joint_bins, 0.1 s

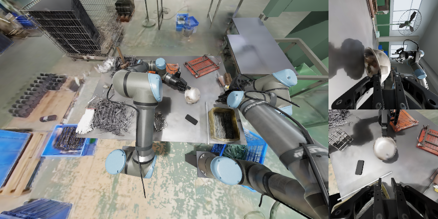R joints -95 -83 -126 -51 113 -63, 429 -343 167, 22 39 -89, 87 -50 -1, 33. L joints -95 -142 -67 -140 27 80, 543 -140 114, -50 -86 -8, -4 -7 100, 34. Camera 66 6 753, 41 6 -91, 6 -100 -4

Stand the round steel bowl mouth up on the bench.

128 128 128 128 128 128 94 128 128 127 129 128 128 80
